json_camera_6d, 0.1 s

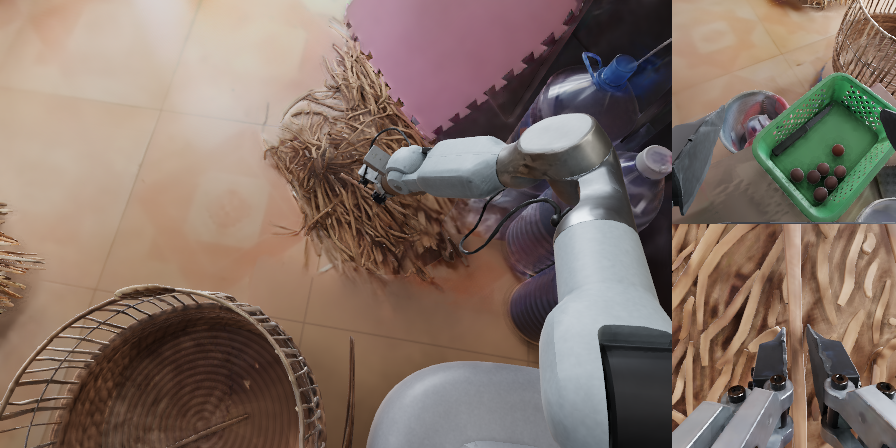R 113 -82 1206, -15 11 98, 57 -80 18, 13. L -141 874 167, -65 -22 72, 58 -76 29, 92. Camera 1189, 0 -36 -93
{"right": {"position": [0.113, -0.082, 1.206], "rotation": [-0.809, -0.586, -0.054, 0.570, -0.803, 0.176], "gripper": 0.013}, "left": {"position": [-0.141, 0.874, 0.167], "rotation": [-0.482, -0.613, -0.626, 0.582, -0.758, 0.294], "gripper": 0.092}}

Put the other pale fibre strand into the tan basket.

{"right": {"position": [0.109, -0.088, 1.182], "rotation": [-0.814, -0.578, -0.057, 0.561, -0.808, 0.183], "gripper": 0.000}, "left": {"position": [-0.141, 0.874, 0.167], "rotation": [-0.482, -0.613, -0.626, 0.582, -0.758, 0.294], "gripper": 0.092}}
